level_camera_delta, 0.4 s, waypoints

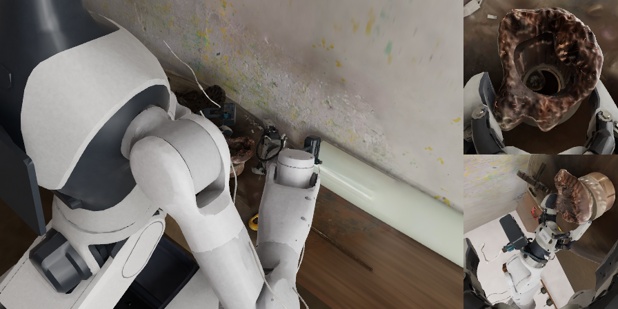R 85 924 844, -20 51 84, -8 85 -53, 126. L -3 1042 926, 74 67 0, 0 0 -100, 96. Camera 1114, 0 75 66, 100 0 0

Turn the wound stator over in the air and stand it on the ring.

R500500500500500500501 L500504500500500500459
